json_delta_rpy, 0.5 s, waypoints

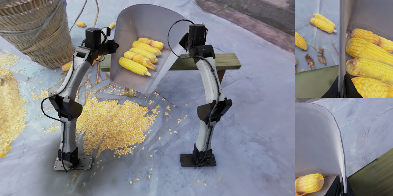R 537 -284 418, 91 -8 -41, -29 -82 -49, 4. L 553 112 370, 76 -50 -41, -32 -85 43, 4. Camera -198 -28 944, 56 -4 -83, -3 -100 3

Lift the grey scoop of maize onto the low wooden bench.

{"right": {"position": {"x": -3.4, "y": -12.3, "z": -33.4}, "rotation": {"roll": -2.0, "pitch": 3.0, "yaw": -1.0}, "grip": 0.00}, "left": {"position": {"x": 3.3, "y": -15.4, "z": -39.3}, "rotation": {"roll": -2.4, "pitch": 4.3, "yaw": -2.0}, "grip": 0.00}}
